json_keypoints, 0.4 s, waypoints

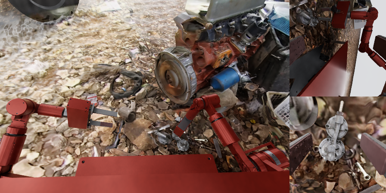R 463 -208 105, 5 6 -100, 74 -67 0, 68. L 408 144 356, 0 -93 -37, 0 -37 93, 94. Base. Camera 114 -1 883, 62 0 -78, -2 -100 -2
{"right": {"points": [456.3, -214.9, 224.1, 430.5, -178.0, 104.6, 495.1, -237.2, 104.5]}, "left": {"points": [407.2, 255.8, 400.4, 407.8, 123.2, 408.6, 407.8, 165.7, 302.8]}, "base": [0.0, 0.0, 0.000]}

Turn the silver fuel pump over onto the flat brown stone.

{"right": {"points": [460.1, -213.0, 172.4, 432.8, -180.0, 52.8, 498.9, -230.8, 52.7]}, "left": {"points": [407.0, 255.8, 400.6, 407.6, 123.2, 408.8, 407.5, 165.7, 303.0]}, "base": [-0.1, -0.2, 0.000]}
